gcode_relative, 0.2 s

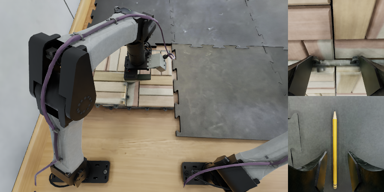R 357 -689 37, 58 -10 -81, -2 -99 11, 39. L 383 64 63, -1 -6 -100, -100 3 1, 86. Camera 58 3 560, 40 1 -92, 1 -100 -1

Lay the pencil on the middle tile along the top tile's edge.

T1 G91 G1 X1.5 Y0.9 Z0.7 A0.1 B-0.2 C0.1 S38.1
T2 G91 G1 X0.8 Y-6.5 Z-0.4 A-1.6 B-0.4 C-0.4 S86.8
